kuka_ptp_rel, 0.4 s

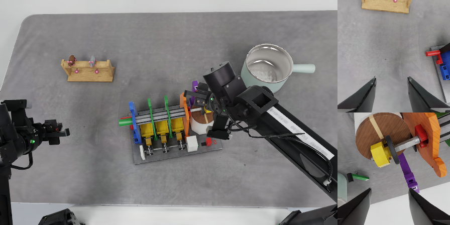R joints 36 89 80 -46 10 -136, 355 -88 195, 54 14 -83, 13 96 25, 42. L joints 19 54 58 -57 19 10, 251 332 214, 59 -9 -80, 2 -99 12, 33. Camera -1 2 866, 41 4 -91, 2 -100 -3

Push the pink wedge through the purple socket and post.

R: PTP_REL {A1 -5.35, A2 -3.93, A3 -6.73, A4 2.43, A5 -6.52, A6 11.35}
R: GRIP(42.0)
L: GRIP(34.0)
